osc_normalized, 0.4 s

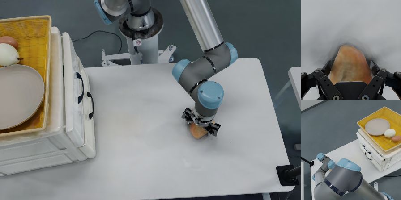R 424 502 5, -1 -1 -100, -10 -100 1, 88. Camera 823 537 984, -39 -25 -89, -46 89 -4

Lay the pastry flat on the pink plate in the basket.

[-0.017, 0.001, 0.001, 0.003, -0.005, 0.010, -0.54]
